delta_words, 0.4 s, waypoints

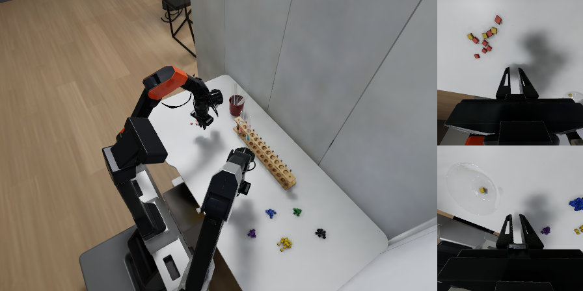R 62 962 431, -1 100 -1, 93 1 -38, 14. L -83 970 787, 0 100 1, 78 0 -63, 16. Camera 1025, 0 82 57, 100 1 0

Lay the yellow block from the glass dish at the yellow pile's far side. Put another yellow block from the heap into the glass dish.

R left 48 up 3 away 58 tipaway 1 ccw 9 tipright 1 close 2 L left 31 down 14 away 96 ccw 21 open 1
